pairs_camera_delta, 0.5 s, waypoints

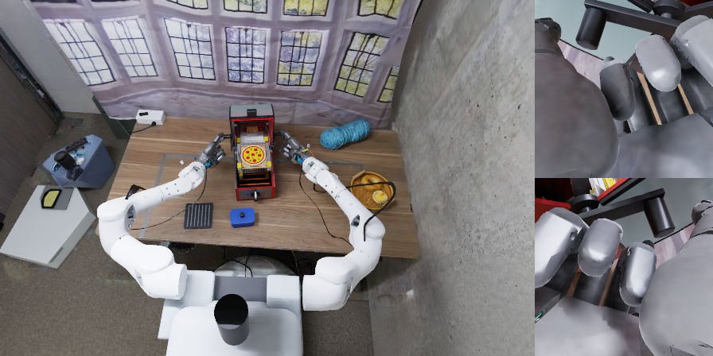R 63 -204 1437, -77 -63 6, 5 -16 -99, 47, tips -49 -136 237, -46 -194 238, -15 -137 142, 7 -135 145, 23 -142 130. L -203 -186 1425, 69 -71 16, -6 17 98, 50, tips -42 134 233, -40 195 234, -12 139 145, 10 140 147, 28 145 133. Camera 1350, 2 -52 -86

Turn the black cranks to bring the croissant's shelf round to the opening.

R: position x=-13 y=+1 z=-1 grip=+3 thumb thumb_x=+0 thumb_y=-1 thumb_z=+0 index index_x=+0 index_y=+0 index_z=+0 ring ring_x=+0 ring_y=+0 ring_z=+0 | L: position x=+14 y=-2 z=-1 rotation rx=+0.4 ry=+0.4 rz=+0.0 grip=+3 thumb thumb_x=+0 thumb_y=+0 thumb_z=+0 index index_x=+0 index_y=+0 index_z=+0 middle middle_x=+0 middle_y=+0 middle_z=+0
